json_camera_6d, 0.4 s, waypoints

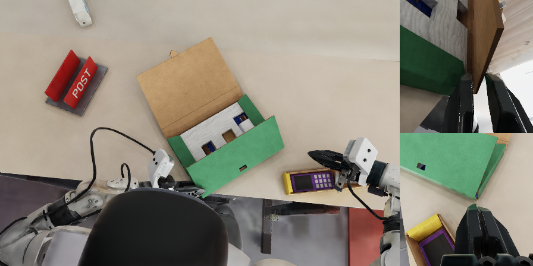R 247 47 615, -75 -26 60, 49 -83 26, 0. L -1 124 628, 93 -1 37, 35 33 -88, 13. Camera 684, 0 -29 -96
{"right": {"position": [0.247, 0.047, 0.615], "rotation": [-0.434, -0.492, -0.755, 0.492, -0.831, 0.259], "gripper": 0.000}, "left": {"position": [-0.001, 0.124, 0.628], "rotation": [0.117, -0.945, -0.305, 0.353, 0.326, -0.877], "gripper": 0.013}}

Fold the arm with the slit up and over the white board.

{"right": {"position": [0.247, 0.047, 0.615], "rotation": [-0.434, -0.492, -0.755, 0.492, -0.831, 0.259], "gripper": 0.000}, "left": {"position": [-0.001, 0.122, 0.627], "rotation": [0.113, -0.946, -0.305, 0.352, 0.325, -0.877], "gripper": 0.026}}
